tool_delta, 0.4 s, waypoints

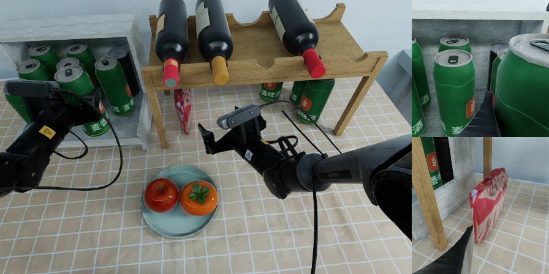R 21 469 417, -49 24 84, 86 0 50, 98. L -282 376 422, 13 16 98, 99 -3 -13, 65. Camera 595, -3 79 62, 100 3 0

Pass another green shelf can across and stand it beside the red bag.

R508453484523497495501 L531565469475511504485
